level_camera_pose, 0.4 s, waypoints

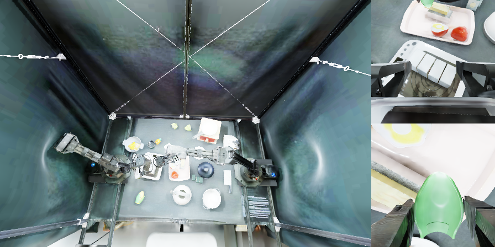R -43 1141 294, 7 100 4, -50 0 86, 32. L -214 1125 231, 72 67 18, 27 -3 -96, 65. Camera 1238, 2 90 44, 100 -2 0
R489785324507600504450500586032 L447781308572567518527497404065

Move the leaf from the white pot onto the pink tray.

R488791329506600503456500590026
